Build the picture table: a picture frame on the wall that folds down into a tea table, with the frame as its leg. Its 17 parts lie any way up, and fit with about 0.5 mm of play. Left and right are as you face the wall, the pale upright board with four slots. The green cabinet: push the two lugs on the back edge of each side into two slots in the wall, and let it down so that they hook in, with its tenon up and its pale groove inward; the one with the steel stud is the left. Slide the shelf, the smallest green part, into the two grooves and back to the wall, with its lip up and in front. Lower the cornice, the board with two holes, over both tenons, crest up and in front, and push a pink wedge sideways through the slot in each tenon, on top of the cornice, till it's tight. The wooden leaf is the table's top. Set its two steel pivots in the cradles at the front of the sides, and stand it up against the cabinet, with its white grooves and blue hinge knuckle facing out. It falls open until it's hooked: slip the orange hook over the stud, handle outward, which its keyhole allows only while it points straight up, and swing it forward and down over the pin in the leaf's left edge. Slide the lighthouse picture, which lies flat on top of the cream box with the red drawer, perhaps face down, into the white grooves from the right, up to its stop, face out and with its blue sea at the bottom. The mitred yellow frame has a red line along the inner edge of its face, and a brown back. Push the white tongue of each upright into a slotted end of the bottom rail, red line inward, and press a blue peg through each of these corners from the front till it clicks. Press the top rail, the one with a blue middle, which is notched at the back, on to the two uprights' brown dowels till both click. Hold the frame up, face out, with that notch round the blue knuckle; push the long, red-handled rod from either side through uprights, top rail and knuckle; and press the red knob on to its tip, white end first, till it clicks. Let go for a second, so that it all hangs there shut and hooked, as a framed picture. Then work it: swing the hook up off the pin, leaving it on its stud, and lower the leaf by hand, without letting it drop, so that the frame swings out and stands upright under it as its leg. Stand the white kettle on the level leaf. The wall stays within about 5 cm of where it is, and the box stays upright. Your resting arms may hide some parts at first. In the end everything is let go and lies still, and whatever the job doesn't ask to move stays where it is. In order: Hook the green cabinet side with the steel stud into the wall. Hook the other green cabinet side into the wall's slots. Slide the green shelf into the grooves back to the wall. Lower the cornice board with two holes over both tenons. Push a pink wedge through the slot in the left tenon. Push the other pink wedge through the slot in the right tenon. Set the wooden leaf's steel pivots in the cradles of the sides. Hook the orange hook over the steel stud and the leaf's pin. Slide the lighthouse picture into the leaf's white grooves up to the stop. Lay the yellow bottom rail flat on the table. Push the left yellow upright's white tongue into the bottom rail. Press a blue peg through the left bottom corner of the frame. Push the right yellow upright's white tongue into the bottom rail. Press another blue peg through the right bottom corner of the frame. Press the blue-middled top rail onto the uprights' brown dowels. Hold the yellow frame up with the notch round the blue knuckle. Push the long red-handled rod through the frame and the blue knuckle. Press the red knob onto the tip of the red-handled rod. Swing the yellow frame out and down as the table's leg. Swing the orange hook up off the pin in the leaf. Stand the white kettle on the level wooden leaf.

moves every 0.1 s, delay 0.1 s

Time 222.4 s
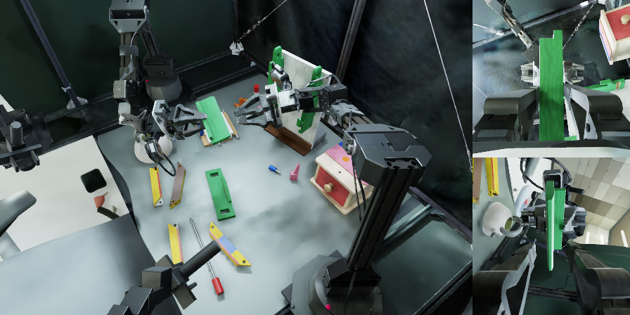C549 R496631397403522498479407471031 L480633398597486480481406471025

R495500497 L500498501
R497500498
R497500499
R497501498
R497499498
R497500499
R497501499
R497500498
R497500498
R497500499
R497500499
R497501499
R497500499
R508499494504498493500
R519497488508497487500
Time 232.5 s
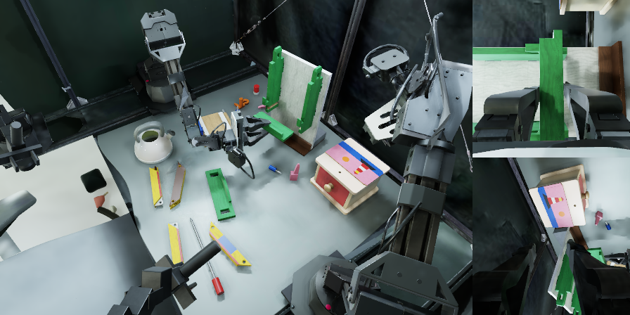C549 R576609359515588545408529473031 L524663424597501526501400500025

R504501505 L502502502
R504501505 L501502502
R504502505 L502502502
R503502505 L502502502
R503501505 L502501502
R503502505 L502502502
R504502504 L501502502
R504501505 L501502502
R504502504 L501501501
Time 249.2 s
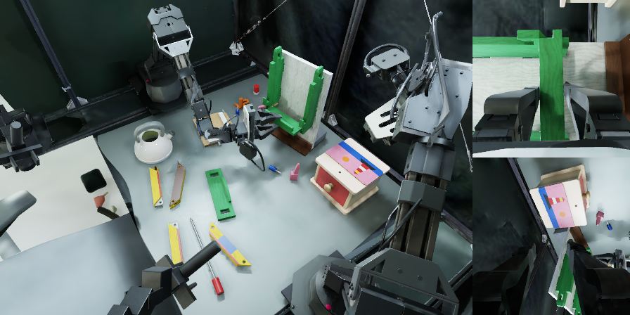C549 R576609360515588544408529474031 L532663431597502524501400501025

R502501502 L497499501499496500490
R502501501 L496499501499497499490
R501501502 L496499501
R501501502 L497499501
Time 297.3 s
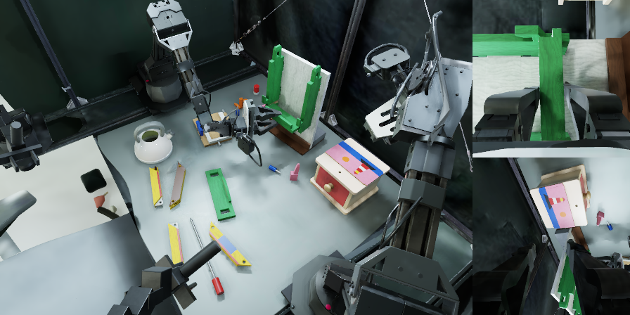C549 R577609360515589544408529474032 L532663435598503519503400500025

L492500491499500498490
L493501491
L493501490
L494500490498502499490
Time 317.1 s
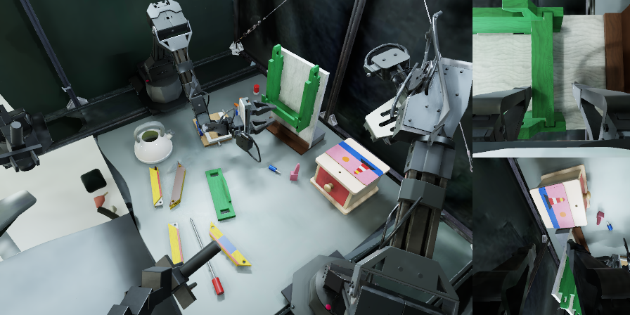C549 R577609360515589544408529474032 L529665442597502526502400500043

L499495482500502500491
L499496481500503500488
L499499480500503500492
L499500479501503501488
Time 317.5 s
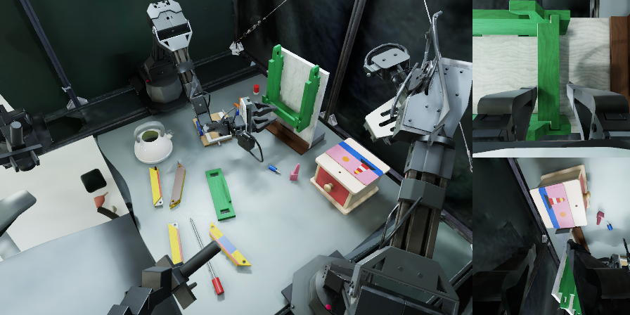C549 R577609360515589544408529474032 L530663440596501527501400501029

L499501479501503501491
L498502478501504501487
L498504478501504502491
L499504477501504502486
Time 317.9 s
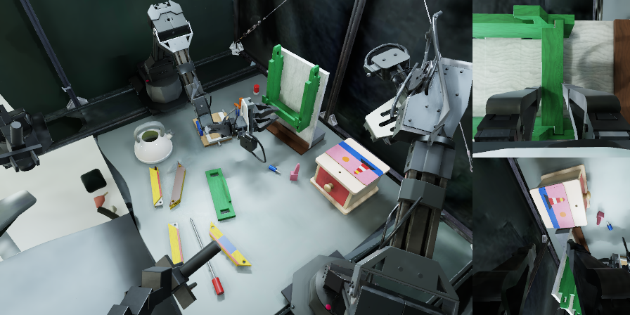C549 R577609360515589544408529474032 L531663439596501530501400501023

L500505475501505502487
L499505474501505502478
L500504474501506502478
L499505475501506502478
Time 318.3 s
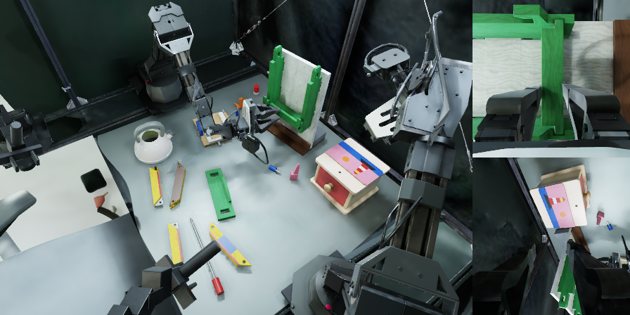C549 R577609360515589544408529474032 L532663438595501531501400501022

L498504477501506502490
L497504478501507501490
L496505478501507501490
L496505479501507502490
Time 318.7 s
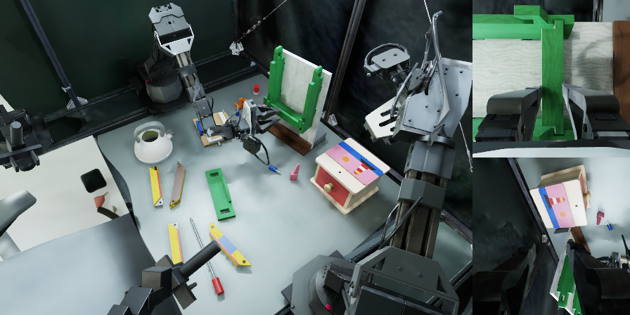C549 R577609360515589544408529474032 L532663438595501532501400501022

L496504479501507502490
L496505479501507502490
L496505479501507502490
L497504478501507501490
L496505479501507502490
L496504479501507502490
L496505479501507502490
L497504478501507501490
L496504479501507502490
L496504479501507502490
L497505478501507502490
L497505478501507502490
L497504479501507502490
L496504479501507502490
L500500500500500500490
hold
L499501498
L499501497
L501501498
L502502500
L503502501
L504502502
L505502503
L506502504
L507503506
L508503506
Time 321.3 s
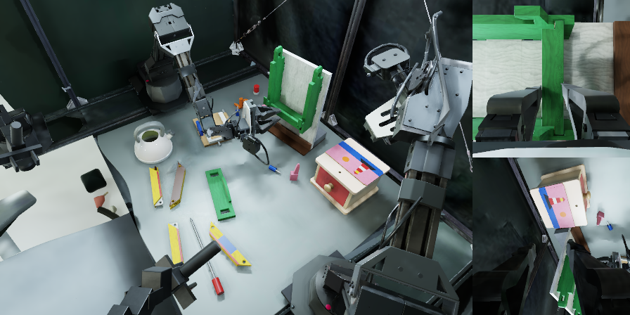C549 R577609360515589544408529474032 L532663438595500531500400500022

L508503506
L508503506
L508503506
L508503506
L508503506
L509503506
L508503506
L508503506
L509503506
L508503506
L508504507
L508503506
L509503506
L508503506
L508503506
L509503506
L508503506
L508503507
L509503509
L509503510
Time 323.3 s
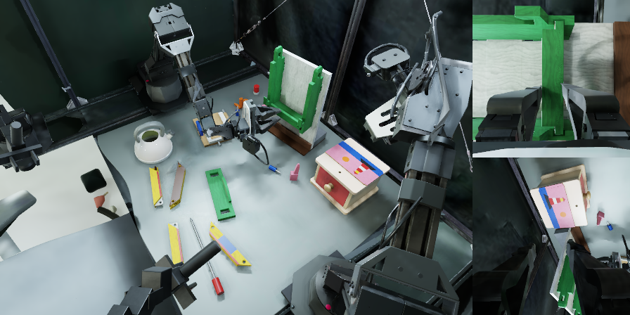C549 R577609360516589544408529474032 L532663438595500530500400500022

L510502511
L509503511
L509503510
L509503510
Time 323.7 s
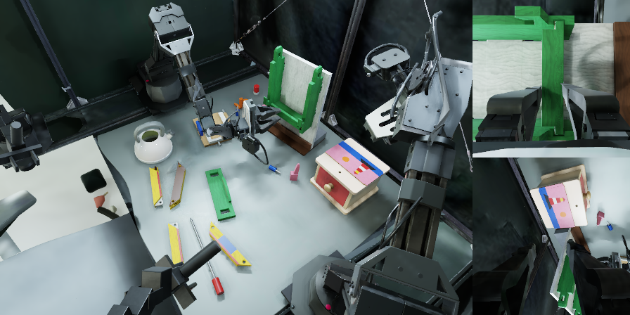C549 R577609360516589544408529474032 L532663438596500529500400500022

L509503510
L509502510
L510503511
L509503510
L509503510
L509503510
L509503510
L509503510
L509503510
L509503510
L509503510
L509503510
L509504510
L509503510
L509503510
L509503510
L509503510
L509503510
L509503510
L509504511
L509503510
L509503510
L509503510
L509503510
L504502503500500501523
L498501496500501500523
L498500496500501500519
L496498493
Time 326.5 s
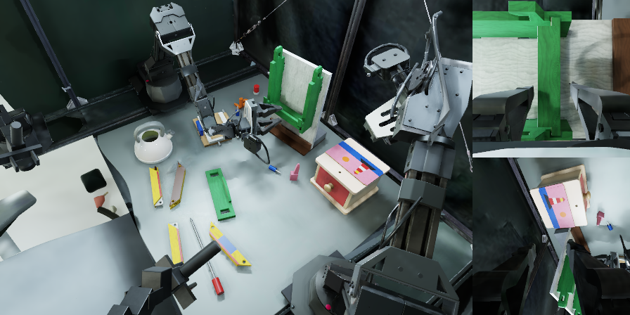C549 R577609360515589544408529474032 L533664439595501531501400501043

L496497492
L496496491
L496497491
L496497491
L491497487
L487497482
L485496479
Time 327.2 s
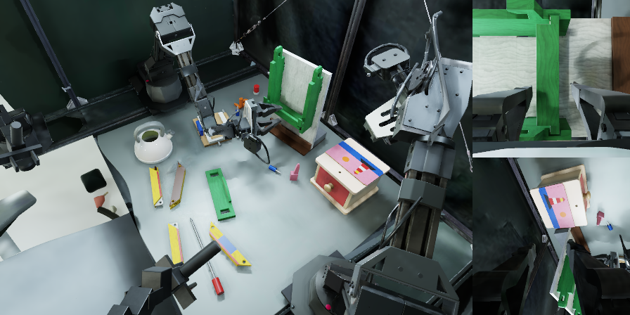C549 R577609360515589544408529474032 L532664439595501531501400501044

L485495475
L491494474
L497495474
L503495475
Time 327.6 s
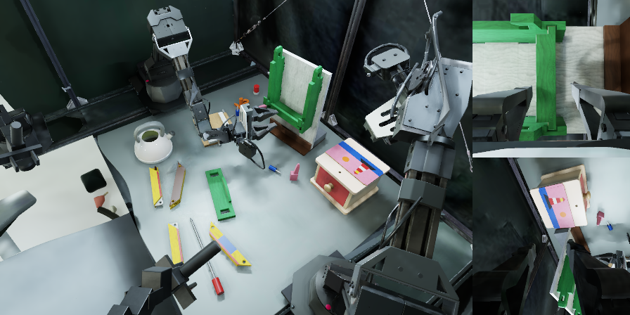C549 R577609360515589544408529474032 L530665434595501531501400501044

L506495476
L503494481
L503495482
L504494482
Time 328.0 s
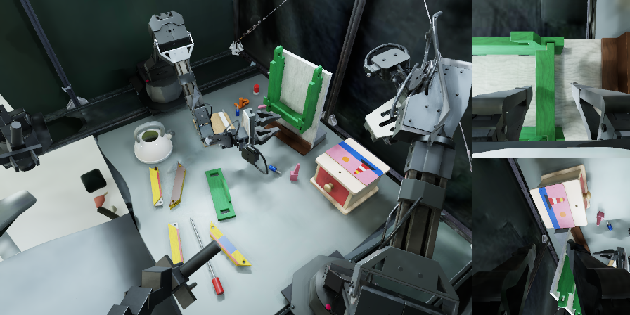C549 R577609360515589544408529474032 L532665430595501530501400500044

L505494483
L503494486
L503494487
L503493487
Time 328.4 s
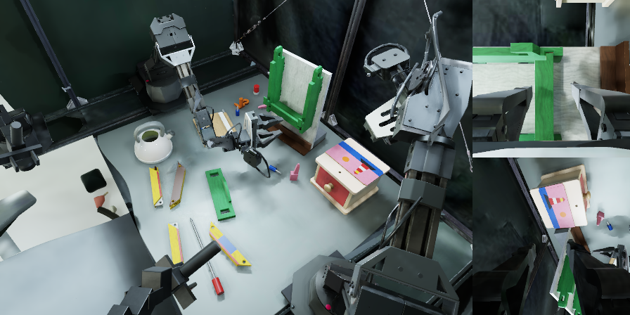C549 R577609360515589544408529474032 L533665427595501530501400500044

L504493486
L505494486
L503494488
L501493491
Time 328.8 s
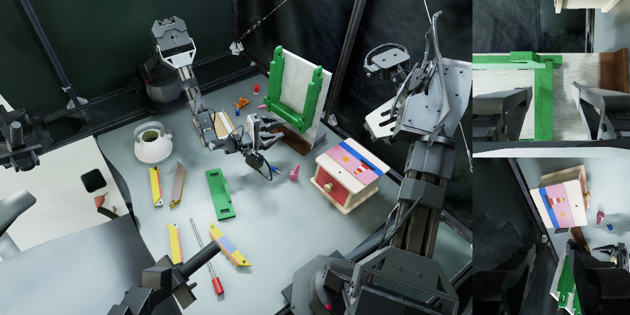C549 R577609360515589544408529474032 L535666425595501530501400500044

L500492492
L499492492
L499493492
L499493492
L499492492
L499493493
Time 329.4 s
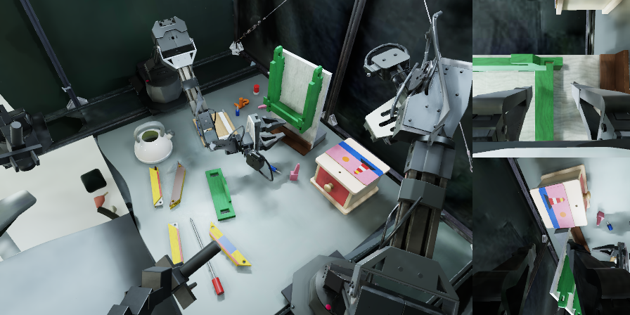C549 R577609360515589544408529474032 L535665424595501530501400500044

L499495495
L499496496
L499497497
L499498497
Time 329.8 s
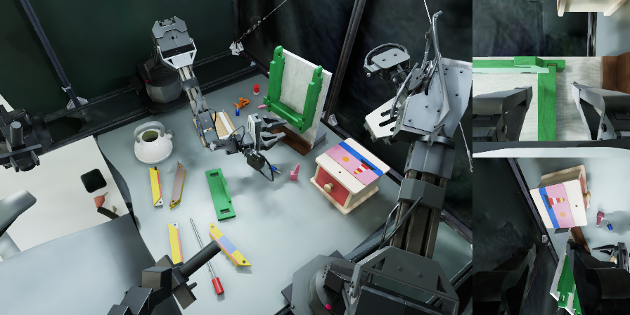C549 R577609360515589544408529474032 L536664424596500529500400500044

L499498497
L498498498
L498498498
L498498497
L498498497
L498498497
L498498498
L498499498
L498498498
L498498497
L498498497
L498498497500501500460
L498498498500500500460
L499498497500501500470
L498498498500500500490
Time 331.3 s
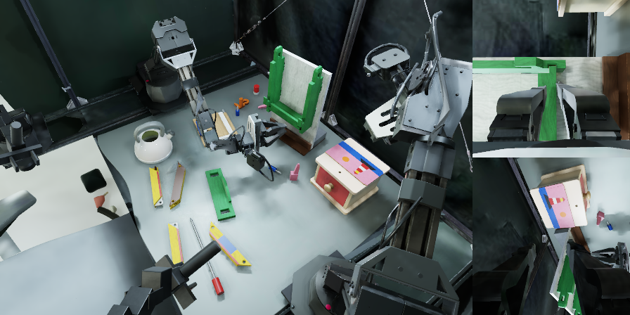C549 R577609360515589544408529474032 L536664424596501529501400500000

L498498497
L498498498
L498498498
L502498501
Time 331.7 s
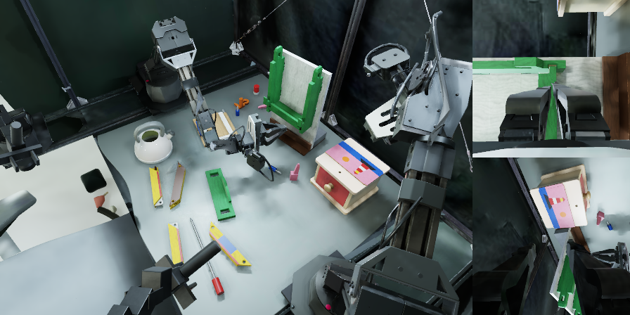C549 R577609360515589544408529474032 L536664424596501529501400500000

L506498505
L509498508
L511498512
L508499511
L506498509
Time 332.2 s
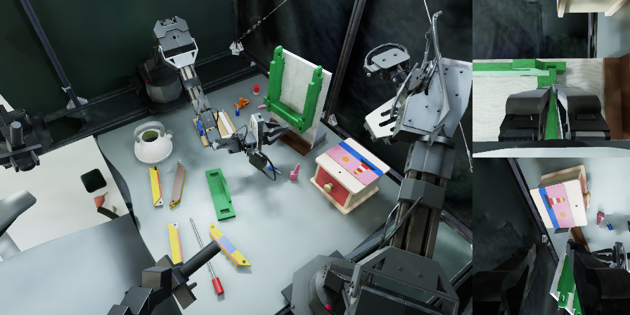C549 R577609360515589544408529474032 L538665425596501529501400499000

L505498507
L505498508
L505498509
L505497509
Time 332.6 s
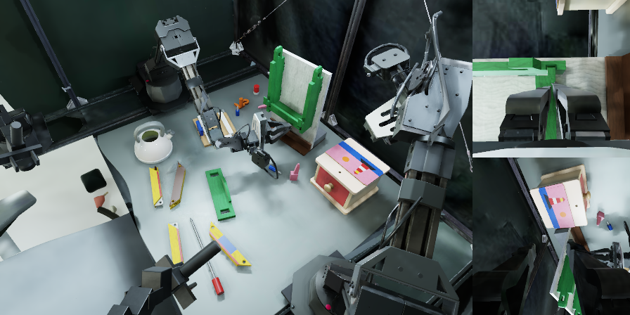C549 R577609360515589544408529474032 L540665427596501529501400499000

L505497509
L505496508
L505496509
L504496508
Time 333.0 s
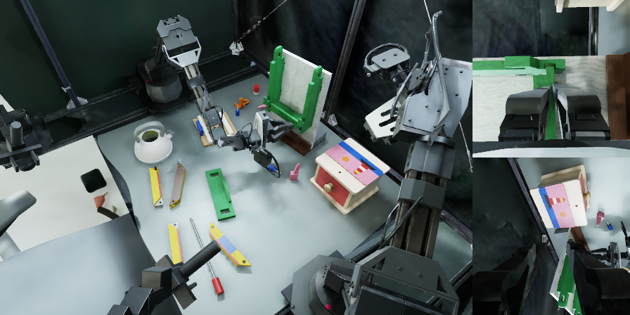C549 R577609360515589544408529474032 L541665428596501528501400498000

L502496506
L501496505
L501496505
L501495505
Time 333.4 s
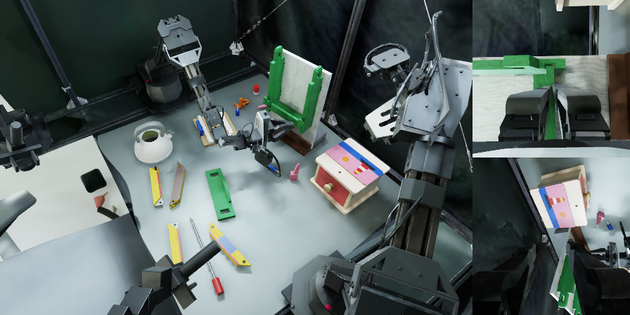C549 R577609360515589544408529474032 L542665428596501528501400499000

L501496504
L501497504
L501496504
L501497505
L501497505
L501496504
L501496504
L501497504
L501497504
L501496504
L501497504
L501497504
L501497504
L501497504
L501497504
L501497504
L501498504
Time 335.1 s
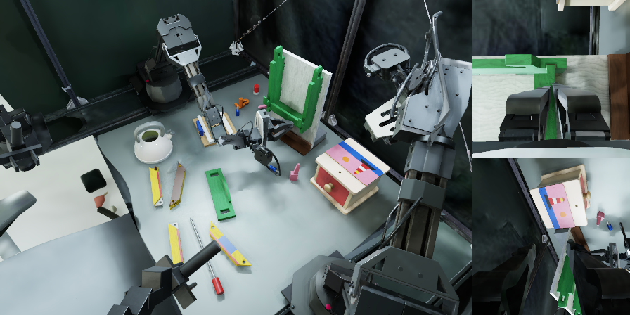C549 R577609360515589544408529474032 L541665428596501528501400500000

L502498503
L501498502
L493500494
L485500484500500500500
L475493478497500501500
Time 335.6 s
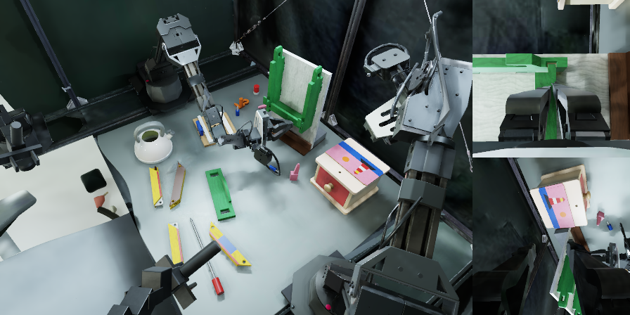C549 R577609360515589544408529474032 L541664429595501530501400500000

L467487473493500503500
L472487475493501502500
L471480483489499504500
L468474492484496506500
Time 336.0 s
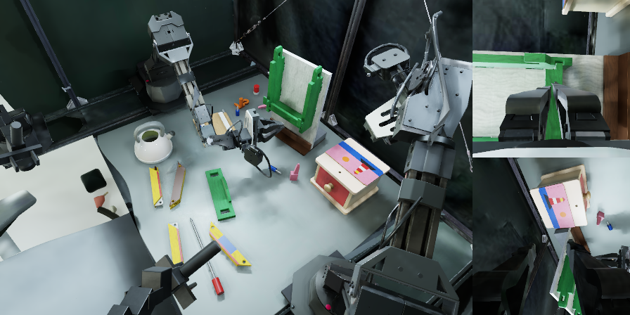C549 R577609360515589544408529474032 L532660424595507532504400509000

L461468493480495508500
L456470491480496509500
L454474492480498510500
L453477493480498511500
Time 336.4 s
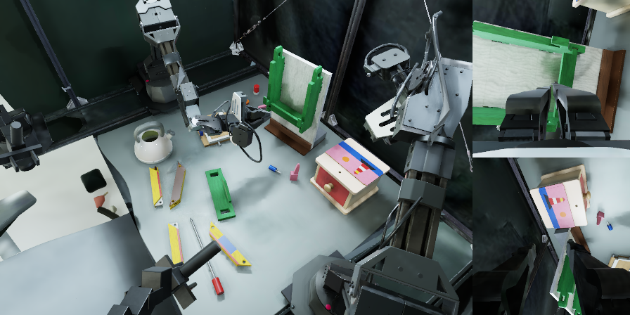C549 R577609360515589544408529474032 L519649424591524535511407535000

L454482493482499512500
L455486494484500513500
L466492494489501510500
L466493494490502510500
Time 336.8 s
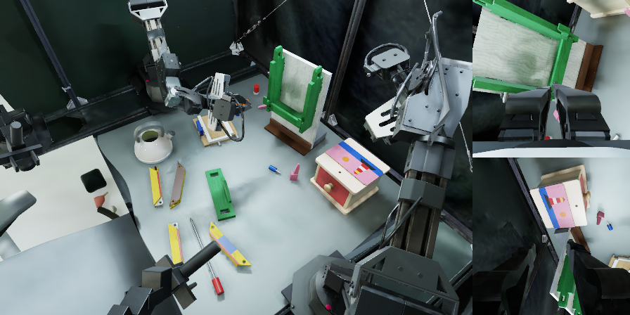C549 R577609360515589544408529474032 L505641424585543530521419556000

L462493494489502511500
L466494494491503510500
L464496493491504511500
L461495494490504512500
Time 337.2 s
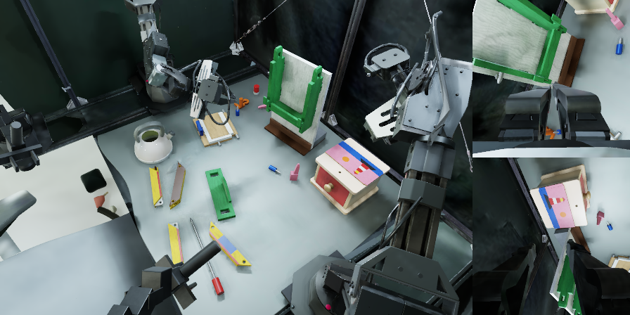C549 R577609360515589544408529474032 L495637424579556523529431567000

L465496494492504510500
L463496493492505511500
L460496494491505512500
L464496495492505511500
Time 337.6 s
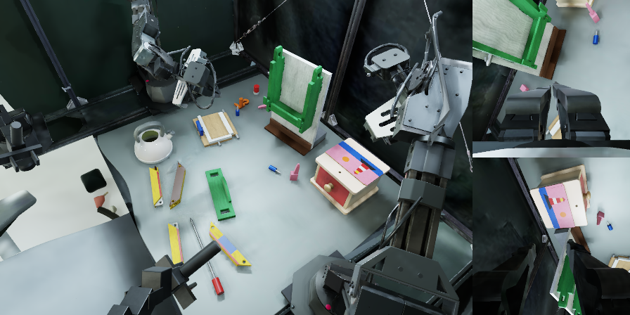C549 R577609360516589544408529474032 L483633425572569513538446575000

L463496495492506511500
L460496496492507512500
L463497495493507511500
L462496496493507512500
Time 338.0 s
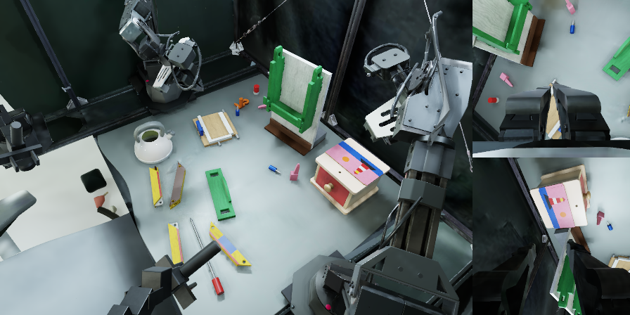C549 R577609360516589544408529474032 L471628426562578500547462579000

L460496497493507513500
L462496497494507511500
L461496498494508512500
L458495499493509513500
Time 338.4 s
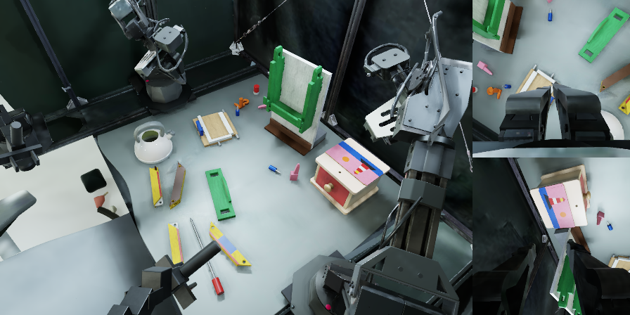C549 R577609360516589544408529474032 L460624428550586488555478580000

L462496499494508512500
L462495500495509511500
L460495502495510512500
L462495501495510511500
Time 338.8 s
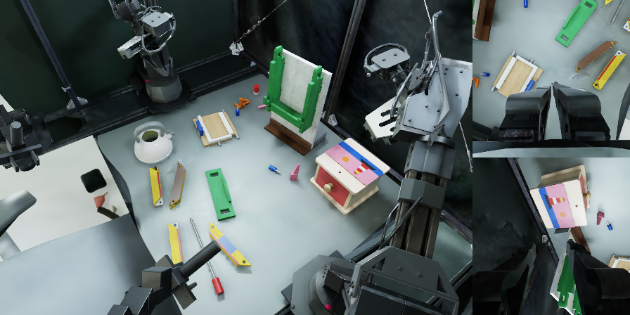C549 R577609360516589544408529474032 L448619431536590475563496577000

L461495503495510512500
L460494505496510513500
L462494504496510512500
L462494505496511511500
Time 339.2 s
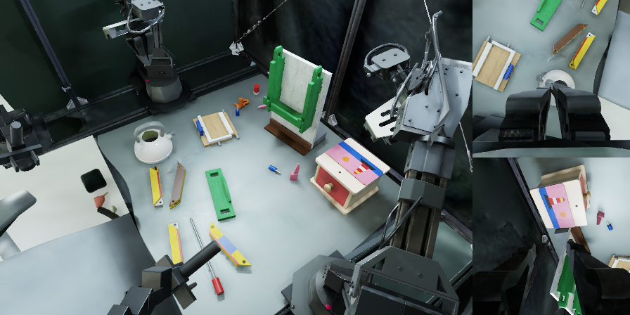C549 R577609360516589544408529474032 L436615436521591464569513572000

L463493506496511511500
L465494507497511510500
L475499501500508507500
L478500499500508506500
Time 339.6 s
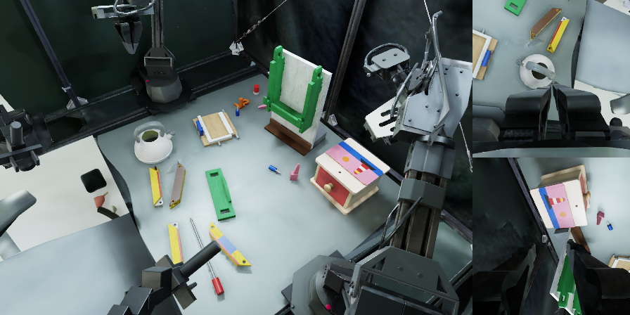C549 R577609360516589544408529474032 L427610441506589455572527564000

L480501499501507505500
L480500500501508505500
L481501498501508504500
L484502496501507503500
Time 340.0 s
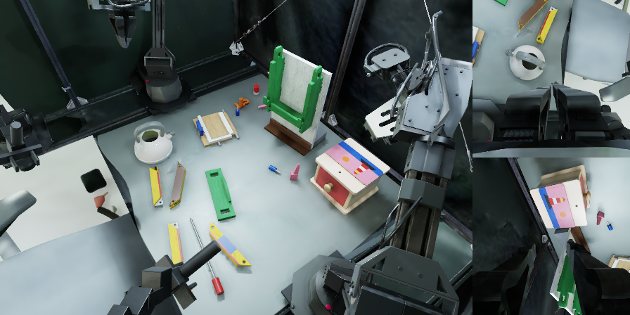C549 R577609360516589544408529474032 L422608444499588453573533560000

L485503495501506502500
L486503495502506502500
L486504494502506502500
L487504494502506502500
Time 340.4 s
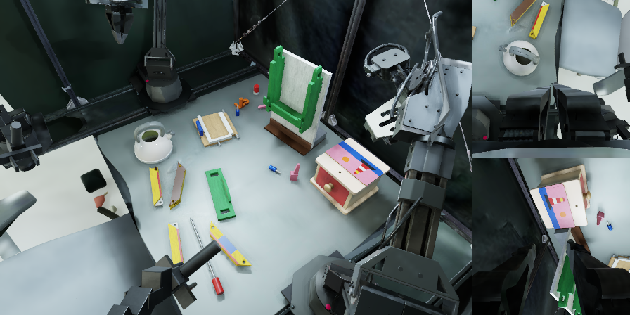C549 R577609360516589544408529474032 L420606446495587451573537557000

L488504493502505502500
L490506491503504501500
L492507490503504500500
L493507490503504500500
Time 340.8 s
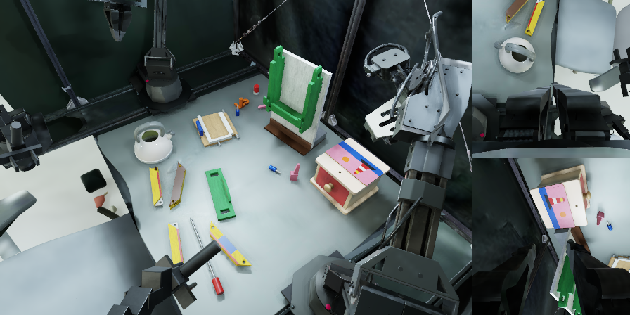C549 R577609360516589544408529474032 L418605447492586450573539556000

L493507490503504500500
L493508489503504499500
L494508489504504499500
L494508489503504499500
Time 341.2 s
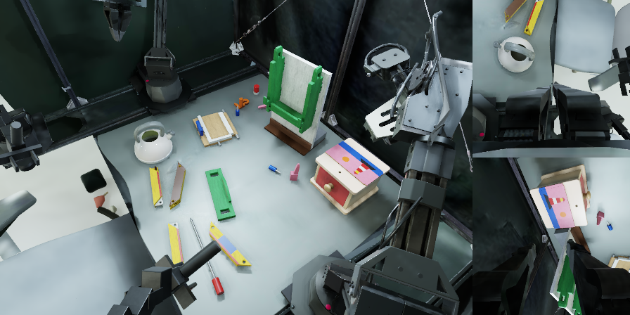C549 R577609360516589544408529474032 L418605447492586450574539555000

L494507489503504499500
L494508489503503499500
L494507489503503499500
L494507489503504499500
L494508489504504499500
L494508489504503499500
L493507489503504500500
R493508510496500503500 L494507489503504500500
R485517520492499507500 L494507489503504499500
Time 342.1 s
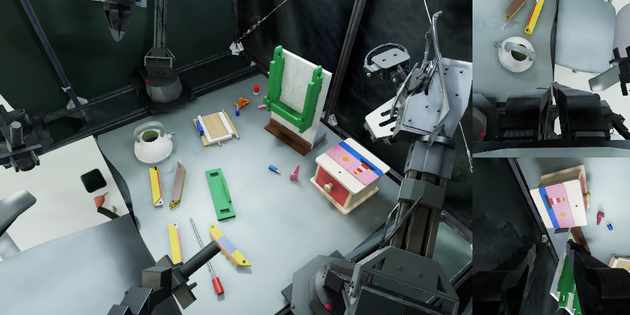C549 R576610361515589543407528475032 L418605447491586450574539555000

R479523527490498509500 L495507489503504499500
R484514519494498506500 L495507489503503499500
R482514517493498505500 L495507488503503499500
R479517518492499506500 L495507489503503499500
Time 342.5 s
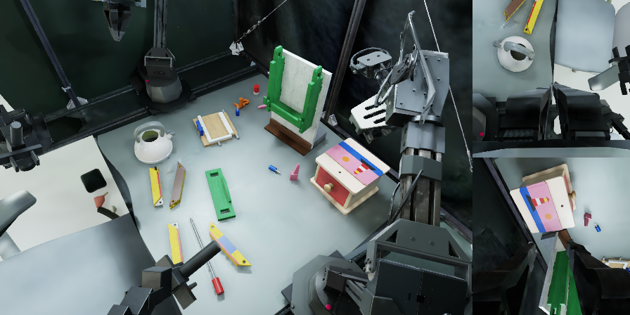C549 R571617368506594533406517471032 L418605447492586450574539555000

R473521522490498507500 L495507488503503499500
R481513516494499505500 L495507488503503499500
R479513513493499504500 L495507489503503499500
R476516514492499504500 L495507489503503499500
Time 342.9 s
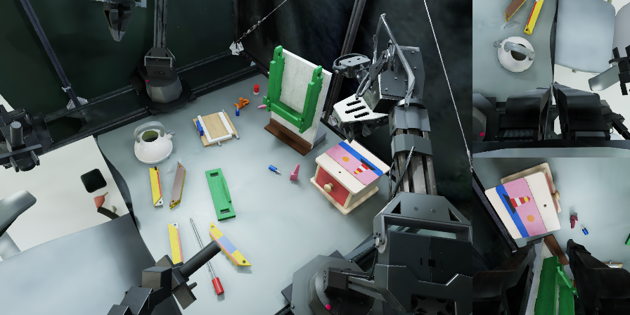C549 R564624373500597522405507470032 L418605447492586450574539555000

R469520516490498505500 L494507488503504499500
R478513511493499503500 L494507488503504499500
R477513509493499502500 L494507489503503499500
R474516509492499502500 L494506489503503500500
